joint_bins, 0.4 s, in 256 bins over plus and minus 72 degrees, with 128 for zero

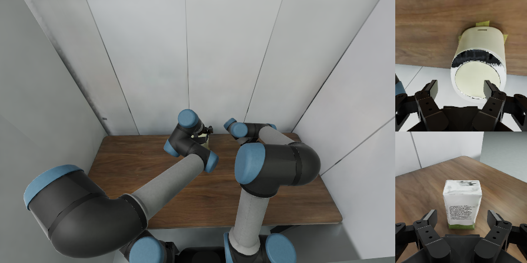R joints -185 -67 101 -79 -135 145, 434 -326 85, -56 -66 -50, -77 64 1, 76. L joints -218 -91 115 -144 -85 145, 537 24 212, 45 -24 -86, 9 97 -22, 70. Camera -63 73 926, 65 -3 -76, -3 -100 1

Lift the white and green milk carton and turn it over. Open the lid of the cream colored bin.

123 126 139 115 124 122 224 137 136 131 110 104 133 210
